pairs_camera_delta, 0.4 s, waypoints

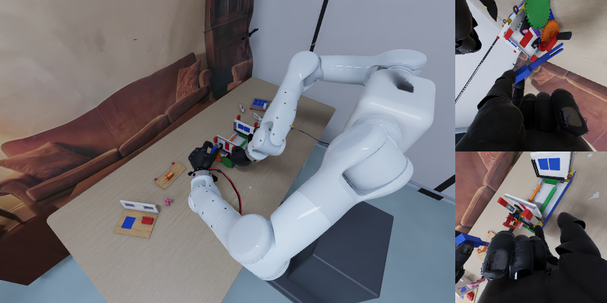R 72 -1 941, 30 -16 94, 81 -47 -34, 44, tips 0 -123 193, 2 -175 196, -6 -136 119, 4 -135 105, 26 -135 103. L -55 -17 880, 71 -48 52, -69 -62 37, 12, tips 22 141 187, 22 165 183, -2 143 106, 14 142 90, 40 133 86. Camera 843, 0 -67 -75

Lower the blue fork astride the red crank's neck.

R: position x=+0 y=+0 z=+0 rotation rx=-0.1 ry=+0.0 rz=-0.1 grip=+1 thumb thumb_x=+0 thumb_y=+0 thumb_z=+0 index index_x=+0 index_y=+0 index_z=+0 | L: position x=+9 y=-94 z=+39 rotation rx=+9.2 ry=+7.0 rz=-18.4 grip=-12 index index_x=+0 index_y=+0 index_z=+0 little little_x=+0 little_y=+0 little_z=+0
